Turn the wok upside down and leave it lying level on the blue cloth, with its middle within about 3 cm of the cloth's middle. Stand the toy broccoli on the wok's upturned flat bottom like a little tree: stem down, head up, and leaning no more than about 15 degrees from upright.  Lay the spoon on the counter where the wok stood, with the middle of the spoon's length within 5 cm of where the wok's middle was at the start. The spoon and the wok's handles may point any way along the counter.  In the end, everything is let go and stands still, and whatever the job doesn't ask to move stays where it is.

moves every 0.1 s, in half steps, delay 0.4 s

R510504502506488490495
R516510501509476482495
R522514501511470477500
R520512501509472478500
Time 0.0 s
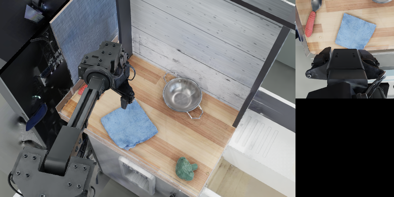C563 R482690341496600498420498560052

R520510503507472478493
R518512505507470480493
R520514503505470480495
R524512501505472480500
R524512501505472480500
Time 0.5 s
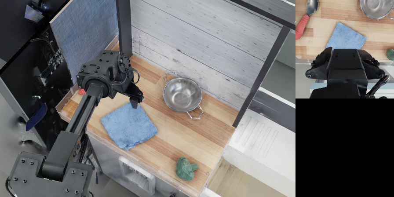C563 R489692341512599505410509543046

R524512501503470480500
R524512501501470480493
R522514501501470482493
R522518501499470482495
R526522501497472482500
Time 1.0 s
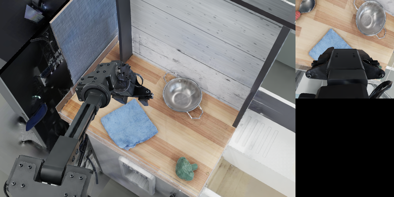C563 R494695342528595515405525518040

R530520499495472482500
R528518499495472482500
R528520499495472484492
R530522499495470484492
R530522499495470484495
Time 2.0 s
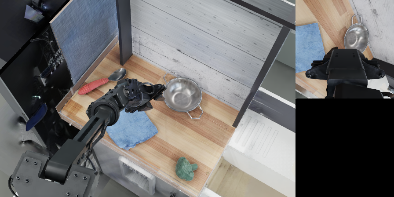C563 R505701345543583537425555463026

R510522504496494500500
R508524504496494500500
R510522504496496500500
R510520504496496498500
R510520506496494498500
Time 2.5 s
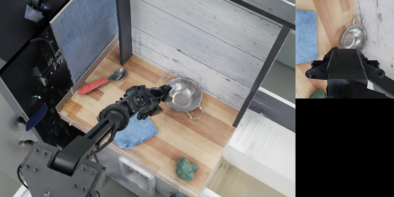C563 R510705345542580541438559448026

R510518506496494500500
R508512504
R506506502
R504504502
R504504504
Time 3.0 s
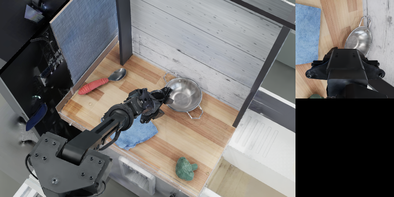C563 R511709346541581541444558441026

R504504504
R504502502
hold
hold
hold
hold
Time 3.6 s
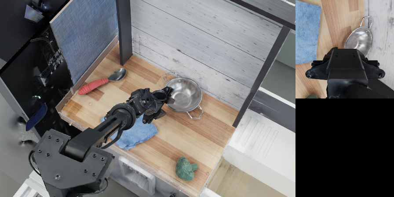C563 R512710346541582541445558440026

hold
R506512504500502500500
R510520508
R510524508
R508520506500502500500
R508514506
R508514506
R506514506
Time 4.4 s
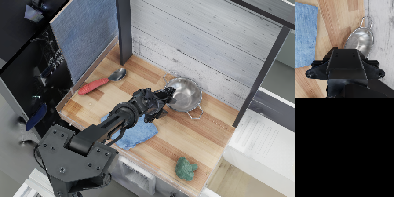C563 R513712347541582541443557441026

R506512504
R504508504
R504506504
R502504502500498500474
R502502500500498500474
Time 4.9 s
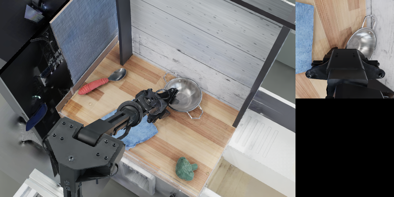C563 R515716349541582541442558442026

R500500500500500500487
R500498500500500500494
R500496502500500498495
R500498500500500498495
hold
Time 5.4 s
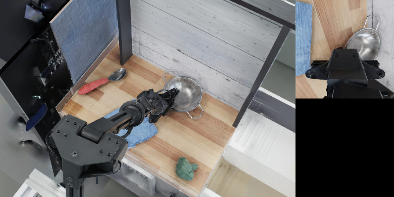C563 R516717349541582541442557442006

hold
hold
hold
R488470493502502498495
R477442485506506496495
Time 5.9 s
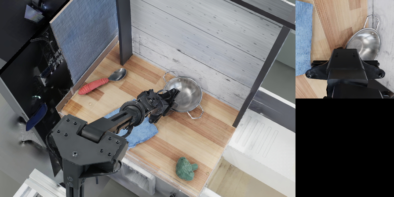C563 R516717349541582541443557442006

R473426485506518500495
R473428487502530504495
R470448491499530512495
R472464493495528516495
R480470491495530520495
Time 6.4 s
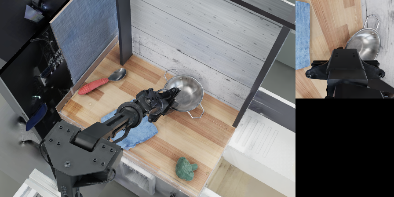C563 R515711347544581540440559447006

R483474489493528524495
R484476491493526528495
R484478493495526528495
R484484491495524530495
R483488489494520534495
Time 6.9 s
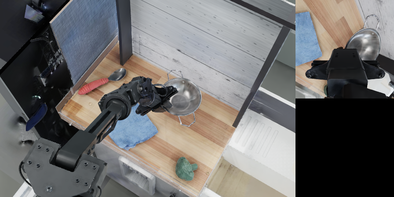C563 R510703342541588522419547465006

R490486490494520536495
R492486490496520536495
R490490492496518536495
R490492492496516536495
R490494494498514538495
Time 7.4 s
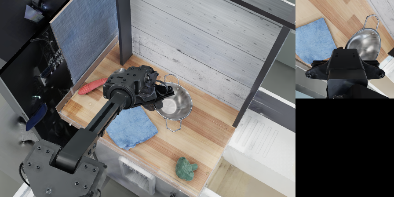C563 R505700341521597511405524478006

R490494494498514540495
R490496494498512540495
R490496496498510540495
R488498497498508542495
R488498499500508542495
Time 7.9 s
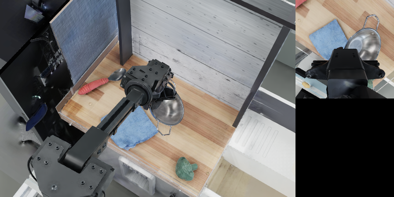C563 R501696339488599508401489493006

R490498498502508542495
R490498498502506542495
R490498498502506544495
R490498498504504542495
R490500500504504542495
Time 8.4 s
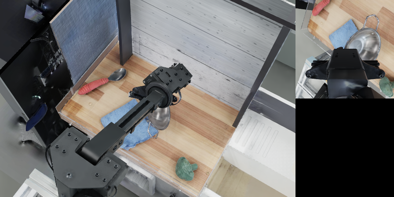C563 R497695339456589509410456501006

R490500500504504544495
R488500499504504544495
R486502497504506544495
R488502499504506544495
R488500499506504546495
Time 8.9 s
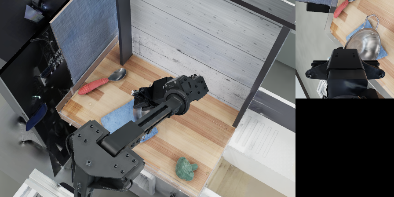C563 R494694339428568512431427502006

R488500499506504546495
R488500499506506544495
R490500498506506544495
R490500498506506546495
R490502498506506546495
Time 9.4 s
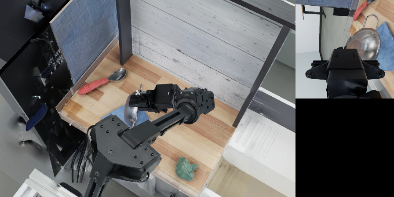C563 R491693339409539518461408500006

R488506499504506544495
R492506498503504528495
R496508500501504522495
R498508500501504524495
R496512498501506528495
